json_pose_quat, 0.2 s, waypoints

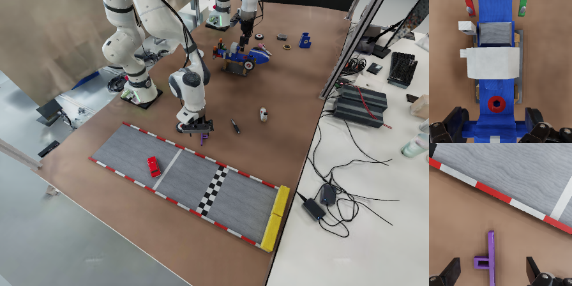R 480 -657 64, 0 0 -100, -86 -50 1, 86. L 419 13 173, -1 0 -100, -9 100 1, 84. Camera 846 -1128 869, -28 48 -83, 87 49 -2
{"right": {"position": [0.480, -0.657, 0.064], "rotation": [0.002, 0.867, -0.498, -0.001], "gripper": 0.086}, "left": {"position": [0.419, 0.013, 0.173], "rotation": [0.005, 0.045, -0.999, -0.003], "gripper": 0.084}}

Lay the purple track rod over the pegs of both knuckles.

{"right": {"position": [0.485, -0.654, 0.046], "rotation": [0.005, 0.868, -0.496, -0.003], "gripper": 0.045}, "left": {"rotation": [0.002, 0.042, -0.999, -0.001]}}
